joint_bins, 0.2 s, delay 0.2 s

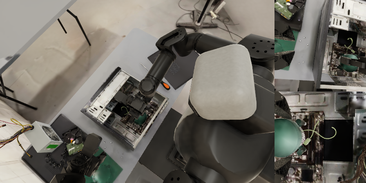R joints -68 -17 103 -103 -149 -1 -76, 286 49 67, 0 0 -100, 3 -100 0, 88. L joints -40 98 -50 -135 31 40 -53, 315 316 222, 5 -30 -95, -99 -13 -1, 23. Camera 179 203 985, 20 -29 -93, -82 -57 0

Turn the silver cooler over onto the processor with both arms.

128 128 128 128 128 128 129 132 128 128 128 128 128 128 128 61
